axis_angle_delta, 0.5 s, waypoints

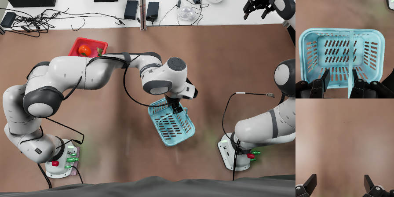R 569 -569 465, -4 -2 -100, 3 -100 2, 88. L 154 -130 270, -13 -7 -99, -90 -42 15, 45. Camera -185 16 1182, 40 -2 -92, -4 -100 1

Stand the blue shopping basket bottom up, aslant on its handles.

left position: 5.1 -1.3 1.4; rotation: -0.59 0.13 -0.79 38.3; gripper: 4.6
